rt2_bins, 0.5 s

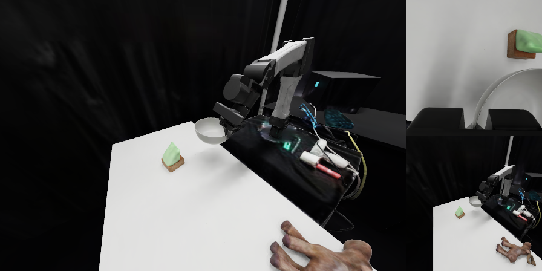R 369 -17 179, 43 -16 -89, 23 -93 28, 2. Camera 654 280 458, -41 -73 -55, -85 52 -5

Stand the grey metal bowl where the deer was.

0 116 185 126 127 129 125 255
